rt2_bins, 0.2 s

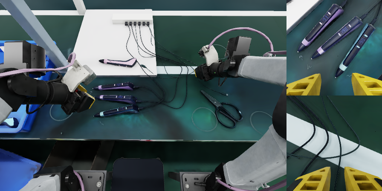R 446 -251 43, 56 29 -78, 44 -90 -1, 17. L 259 187 150, 37 -38 -85, -69 -73 2, 37. Camera 53 -3 563, 45 1 -89, 1 -100 0

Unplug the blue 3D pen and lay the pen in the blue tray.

0 115 147 128 129 128 155 210 127 121 116 125 126 107 155
